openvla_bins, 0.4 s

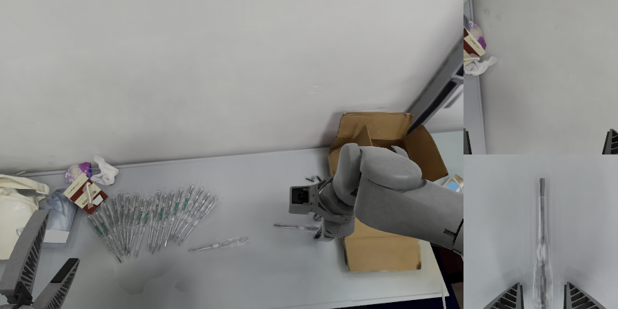R 206 173 766, 2 46 89, 10 -89 45, 36. L -270 136 503, 0 -67 74, -1 -74 -67, 119. Camera 782, -2 -46 -89

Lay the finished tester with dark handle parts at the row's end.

128 128 129 128 129 128 0 128 128 128 128 128 128 253
